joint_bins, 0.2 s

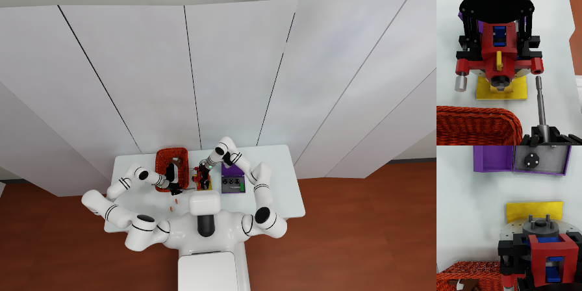R joints 68 107 -104 -68 66 91 137, 345 30 180, -3 38 -92, -100 -9 0, 54. L joints -31 -66 121 105 -90 -68 43, 276 153 157, 2 -43 -90, -100 -6 0, 17. Camera -178 -34 1420, 50 -3 -87, -7 -100 0

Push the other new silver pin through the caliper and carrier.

128 128 128 128 128 128 128 55 128 129 128 128 128 128 128 0
